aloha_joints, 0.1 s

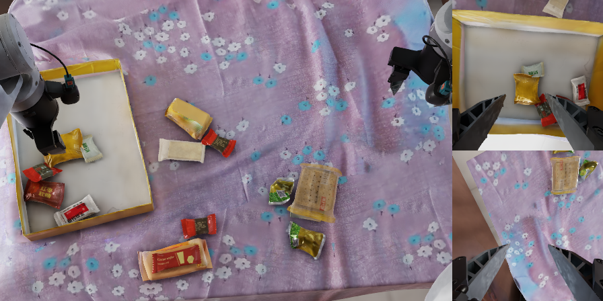R joints 54 -63 -121 -105 6 -32 4, 294 -444 157, 0 0 -100, 71 71 0, 66. L joints 4 -76 27 -44 -28 20 -66, 537 130 77, 0 -1 -100, -100 9 0, 68. Camera 100 2 825, 34 -17 -93, -44 -90 0
[0.075, -1.330, 0.475, -0.764, -0.484, 0.348, -1.155, 0.83, 0.947, -1.101, -2.106, -1.827, 0.109, -0.556, 0.077, 0.79]

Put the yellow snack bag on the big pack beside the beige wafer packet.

[0.118, -1.359, 0.480, -0.707, -0.481, 0.324, -1.138, 0.84, 0.947, -1.101, -2.106, -1.827, 0.109, -0.556, 0.077, 0.79]
